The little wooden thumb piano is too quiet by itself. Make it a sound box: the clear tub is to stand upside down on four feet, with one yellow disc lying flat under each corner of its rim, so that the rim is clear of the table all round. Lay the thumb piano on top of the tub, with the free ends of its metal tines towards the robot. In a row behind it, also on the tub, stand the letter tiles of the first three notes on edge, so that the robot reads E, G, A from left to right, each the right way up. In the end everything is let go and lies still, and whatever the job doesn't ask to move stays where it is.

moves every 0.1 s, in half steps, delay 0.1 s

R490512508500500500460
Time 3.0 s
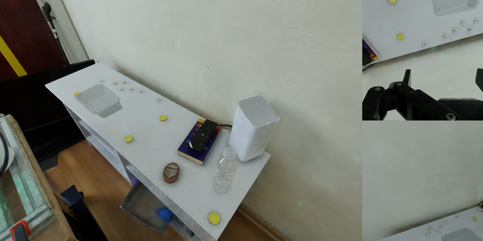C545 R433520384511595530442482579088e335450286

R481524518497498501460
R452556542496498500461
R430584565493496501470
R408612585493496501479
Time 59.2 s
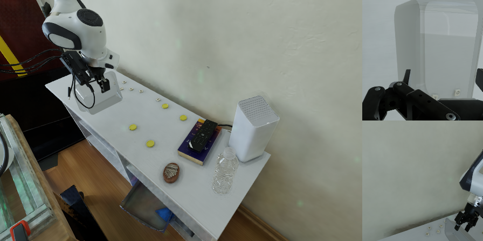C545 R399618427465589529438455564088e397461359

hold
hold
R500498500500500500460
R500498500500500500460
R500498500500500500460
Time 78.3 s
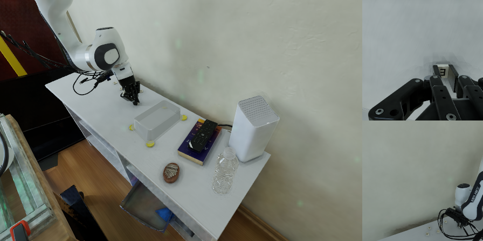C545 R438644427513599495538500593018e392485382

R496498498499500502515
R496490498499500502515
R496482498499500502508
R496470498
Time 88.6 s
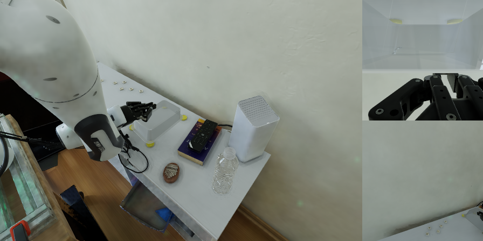C545 R467623397568525569429499570018e440502297

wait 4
R498500499500500500515
R498498499500500500515
R499498497500500500515
R499498497500500500508
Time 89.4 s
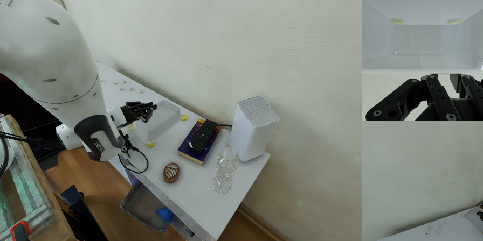C545 R467624397568525569429499570029e440502297

R494490493e496498480
R490482489e491492476
R483472483
R479464479
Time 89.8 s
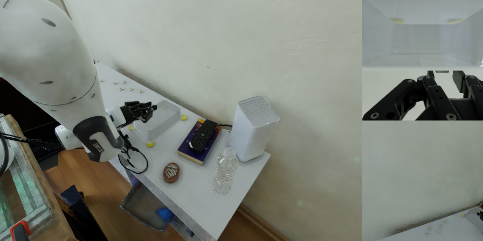C545 R466623396568525569429499570033e439502295

R481460484498494495500
R486456491497486492500
R486434502495464478500
R482416511493444468500e467402514
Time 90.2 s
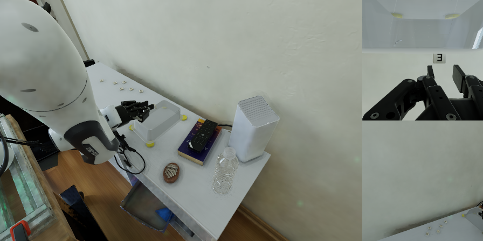C545 R464619394566523572426501568033e438500291

R466406526490424456500e465390528
R455404534488414450500
R442416550488408446500
R430430567488404446500
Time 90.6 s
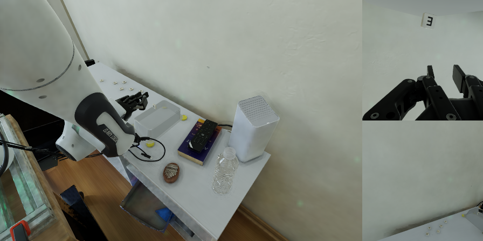C545 R458608398540512591410523537033e435491292

R417446583487402443500
R412460594488402441500
R411472598490402440500
R411480598491404439500
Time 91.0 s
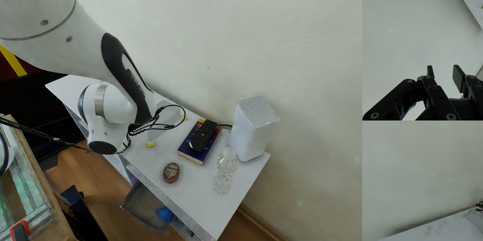C545 R446600408497510599416553492033e433483301

R413490597493406435500
R414496595495408434500
R416500596499408431500
R416504596501408430500e467474637
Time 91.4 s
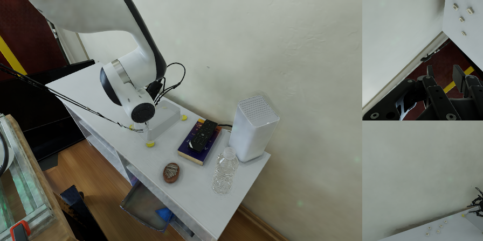C545 R433600421455521587451576457033e433480317

R419510595505410427500e460476638
R419514595508412426500
R420522591510412425500
R424526588512414426500
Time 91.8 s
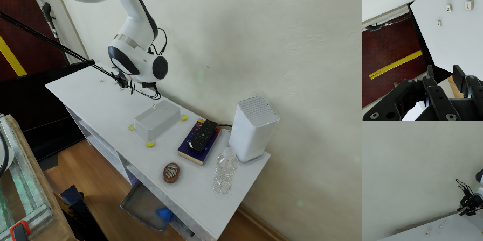C545 R420602435432540561505586449033e430479334

R429530586515414425500
R432534585519416425500
R436542585523416427500
R439546584525418428500
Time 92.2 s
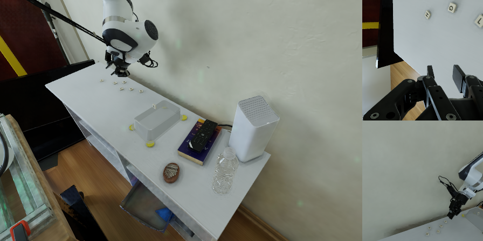C545 R410608448432564535557577471033e423479350

R448556584528418429500
R452564586530418430500
R463578584534418432500e427532596
R470588583536418433500
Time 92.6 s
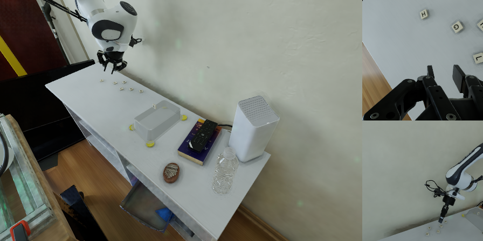C545 R403616460450584521586549513033e414480364

R483594574538422438500
R496596566538426442500
R501590551528444458500
R503582541521458470500
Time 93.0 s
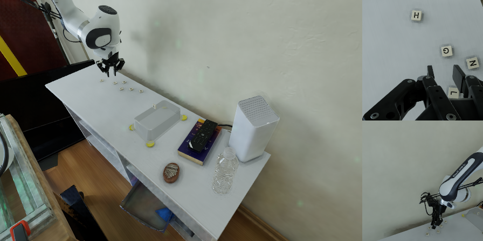C545 R401629470471593523583513554033e407487375

R496572533510476483500
R489564533504488491500
R482554529500494496500
R481546527
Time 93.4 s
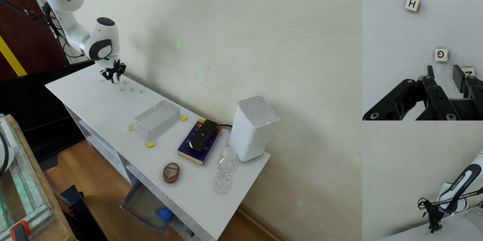C545 R402638472476593527576501565033e406494379

R481532522
R485522517
R487512514
R489508510
